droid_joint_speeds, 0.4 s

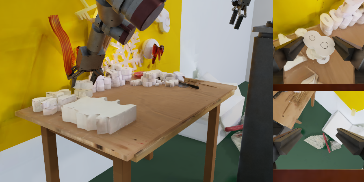R joints 103 -48 -63 -123 52 128 -16, 308 -485 263, 28 0 -96, 59 -79 17, 82. L joints 57 72 -32 -57 -8 31 -52, 588 284 74, 62 -24 -74, -37 -93 -1, 67. Camera -249 957 366, 61 -74 -29, -77 -64 0

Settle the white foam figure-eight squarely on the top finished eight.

[0.00, 0.00, 0.00, 0.00, 0.00, 0.00, 0.00, 0.00, -0.01, 0.02, 0.00, 0.07, 0.00, -0.05, 0.01, 0.33]
